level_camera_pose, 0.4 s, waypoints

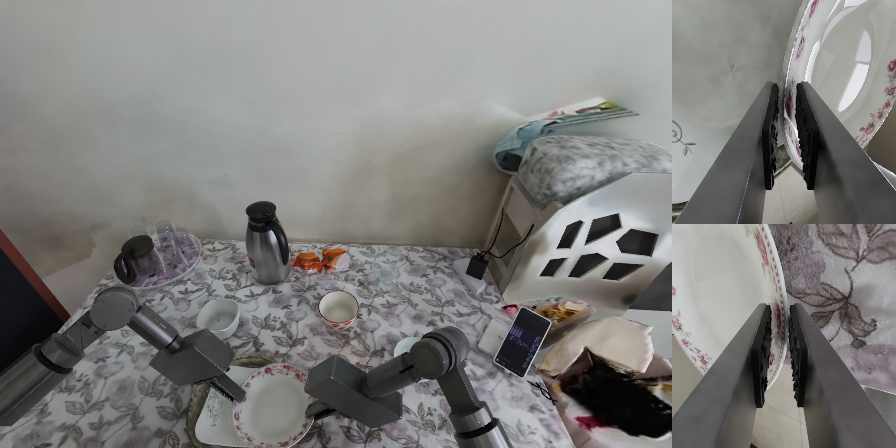R -42 716 293, -60 80 8, 79 60 -15, 9. L -215 717 327, 59 79 -18, 78 -61 -14, 9. Base. Camera 798, 0 61 80, 100 0 0
R489679323440580508579560485009 L446679332559579482578439486009 B500500500

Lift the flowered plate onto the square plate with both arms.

R476679327440580507579560486002 L433679335559579483578439487002
